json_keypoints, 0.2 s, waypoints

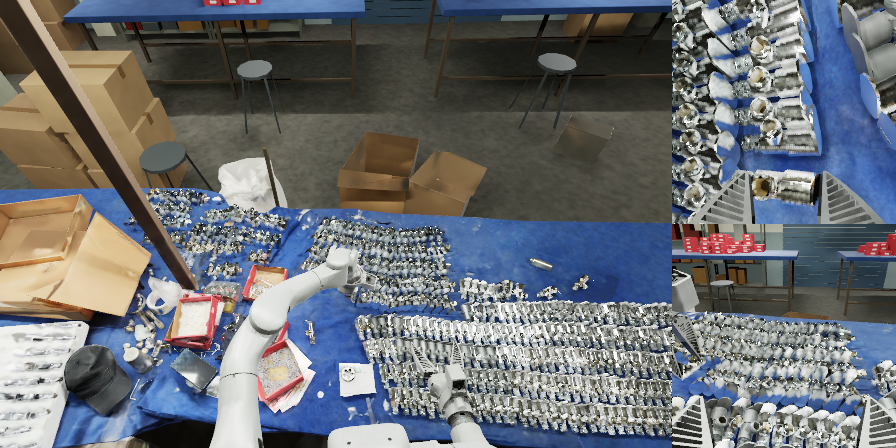R 341 -263 201, 93 -1 -36, -1 -100 0, 119. L 616 -50 64, 18 -12 -98, -91 36 -21, 53. Camera -47 42 1301, 63 -3 -77, -8 -100 -3
{"right": {"points": [229.2, -261.4, 244.4, 342.0, -193.5, 200.8, 339.9, -332.6, 200.7]}, "left": {"points": [594.9, -35.8, 181.4, 582.9, -37.2, 56.6, 649.0, -63.7, 71.8]}}

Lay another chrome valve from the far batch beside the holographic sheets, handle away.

{"left": {"points": [595.4, -35.5, 184.4, 592.1, -40.3, 61.5, 641.4, -60.4, 73.0]}}
